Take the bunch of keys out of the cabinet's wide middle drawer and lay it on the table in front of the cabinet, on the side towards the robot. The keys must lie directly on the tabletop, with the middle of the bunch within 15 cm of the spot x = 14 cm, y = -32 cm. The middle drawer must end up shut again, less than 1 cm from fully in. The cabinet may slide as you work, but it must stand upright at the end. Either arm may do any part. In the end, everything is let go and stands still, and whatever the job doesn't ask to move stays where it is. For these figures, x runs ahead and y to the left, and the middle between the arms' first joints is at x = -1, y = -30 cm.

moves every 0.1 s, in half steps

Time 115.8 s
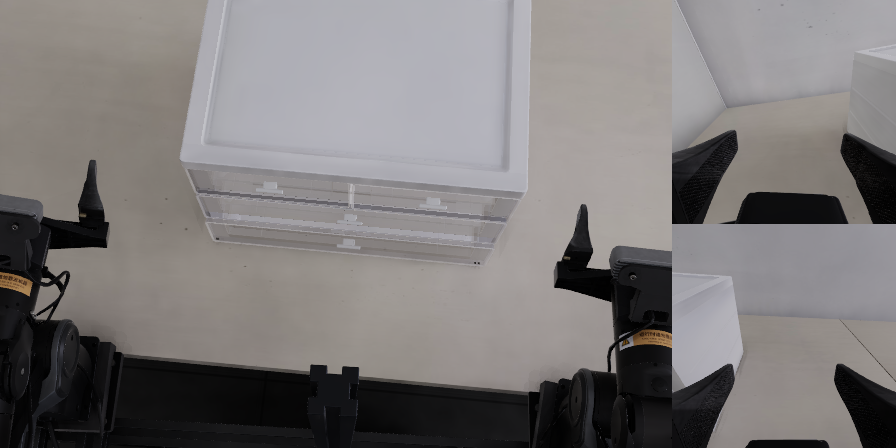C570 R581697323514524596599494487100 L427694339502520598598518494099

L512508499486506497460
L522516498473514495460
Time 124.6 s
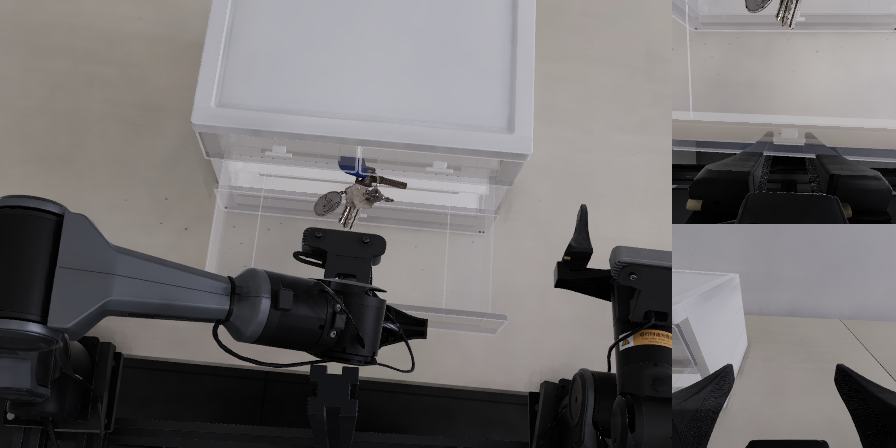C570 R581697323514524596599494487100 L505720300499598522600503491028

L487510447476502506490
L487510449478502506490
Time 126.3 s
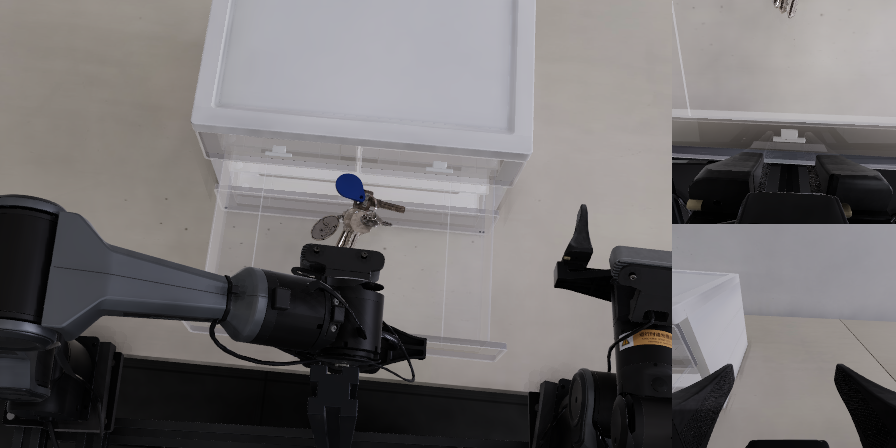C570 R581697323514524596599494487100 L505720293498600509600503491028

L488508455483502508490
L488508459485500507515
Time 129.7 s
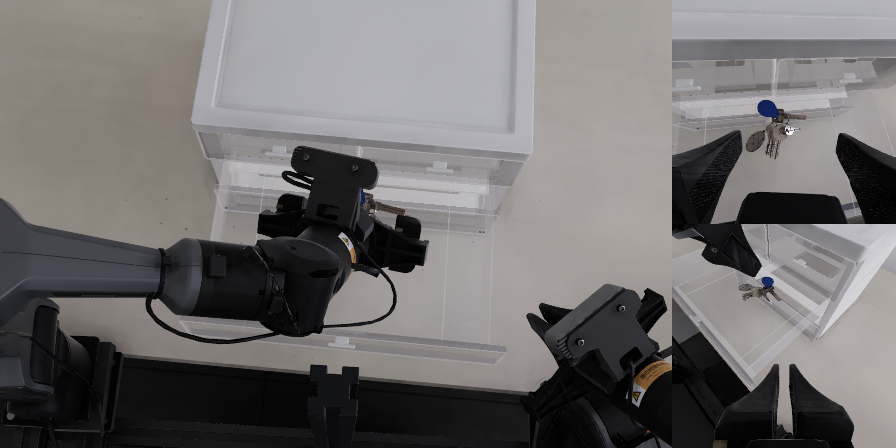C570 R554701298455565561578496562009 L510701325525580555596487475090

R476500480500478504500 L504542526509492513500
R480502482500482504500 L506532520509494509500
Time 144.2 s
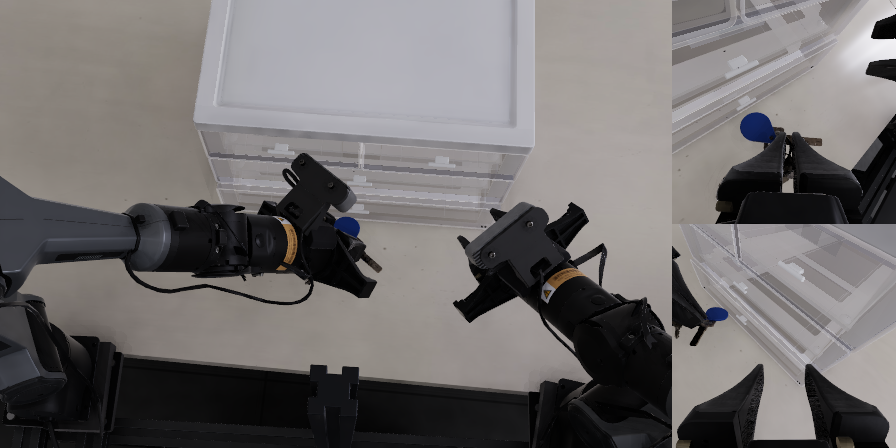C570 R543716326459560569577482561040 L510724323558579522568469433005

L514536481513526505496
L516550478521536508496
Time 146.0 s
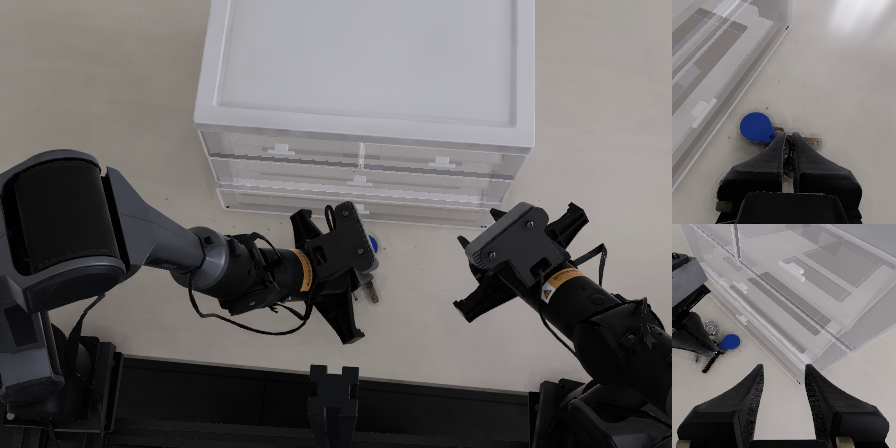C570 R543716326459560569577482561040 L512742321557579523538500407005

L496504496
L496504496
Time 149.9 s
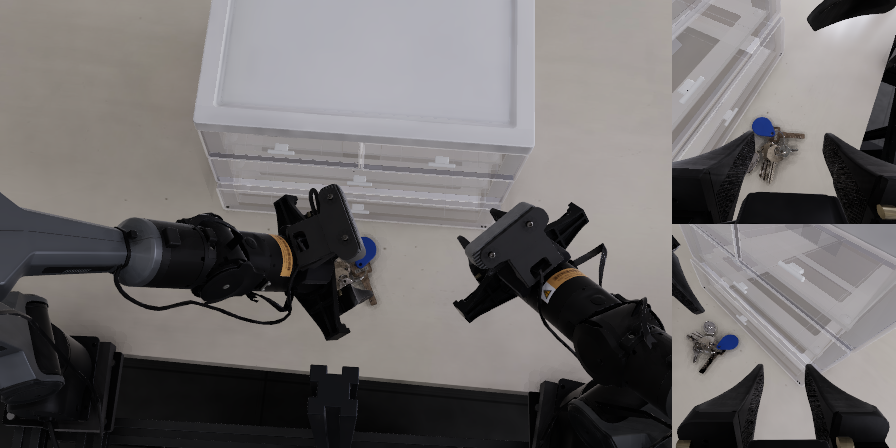C570 R543716326459560569577482561040 L509724317558579520535497407065

hold
hold
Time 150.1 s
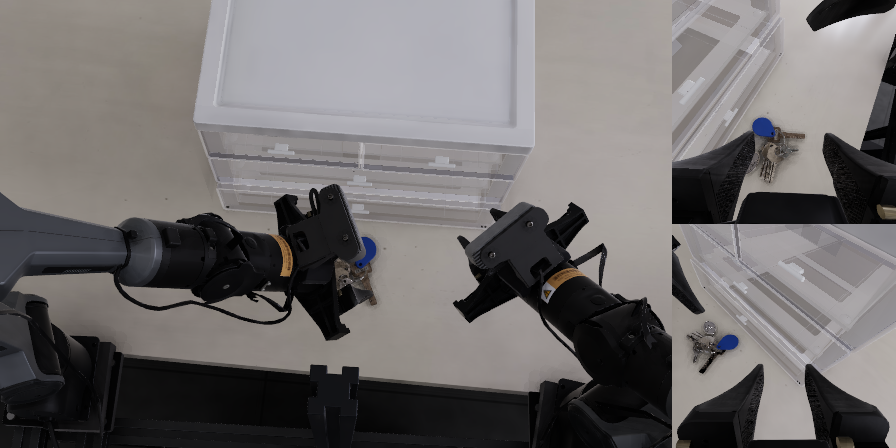C570 R543716326459560569577482561040 L509724317558579520535497406065

hold
hold
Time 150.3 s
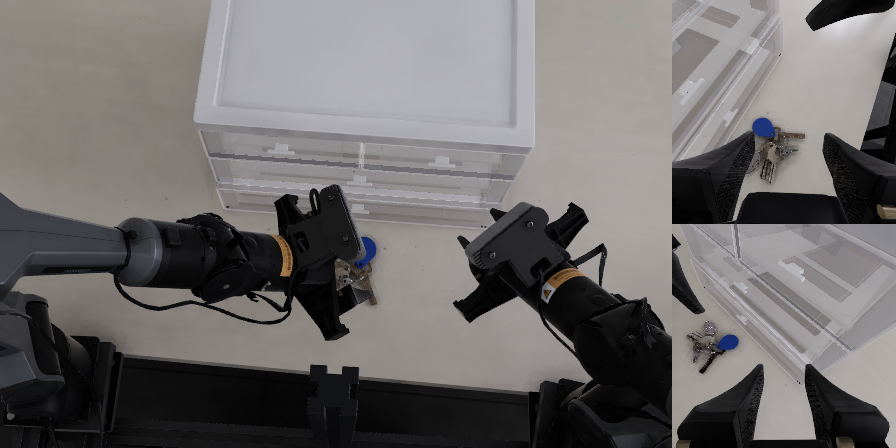C570 R543716326459560569577482561040 L509724317558579520535498406065

hold
hold
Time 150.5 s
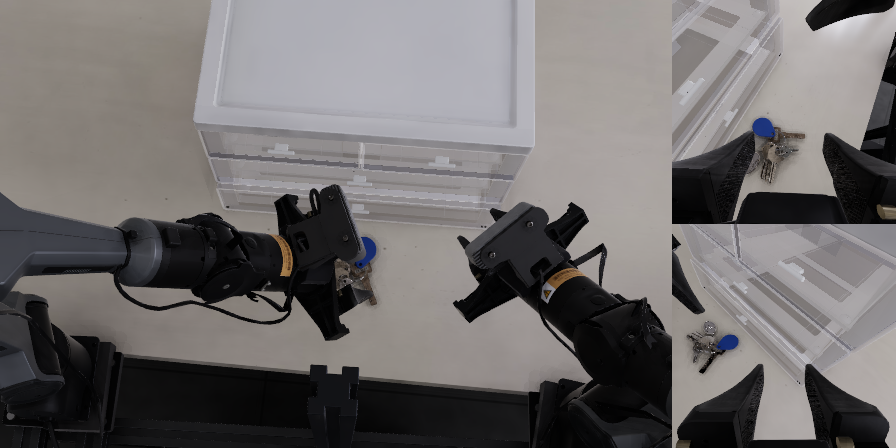C570 R543716326459560569577482561040 L509724317558579520535498406065

hold
hold
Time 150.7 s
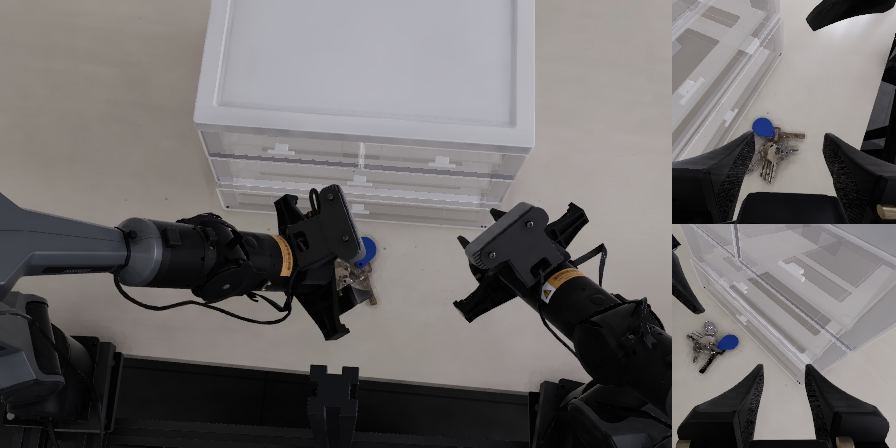C570 R543716326459560569577482561040 L509724317558579520535497406065

hold
hold
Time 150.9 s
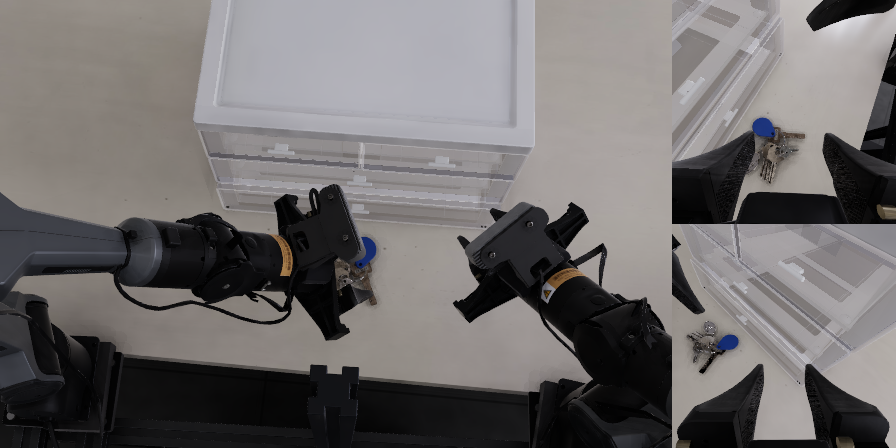C570 R543716326459560569577482561040 L509724317558579520535497406065

hold
hold
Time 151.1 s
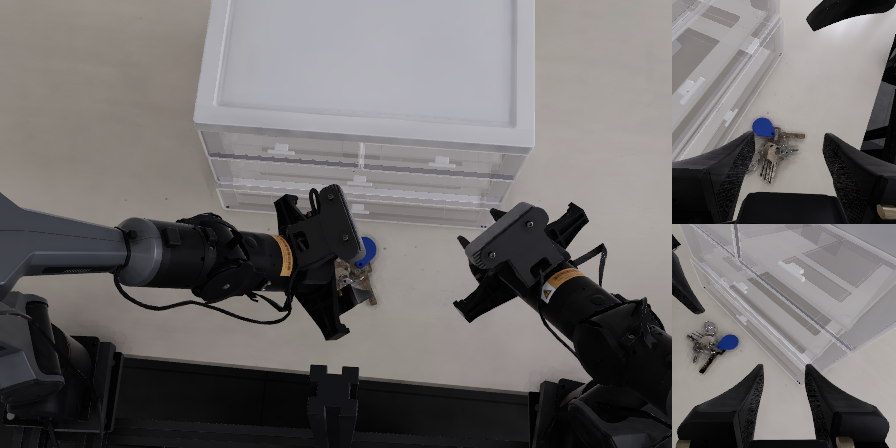C570 R543716326459560569577482561040 L509724317558579520535497406065

done
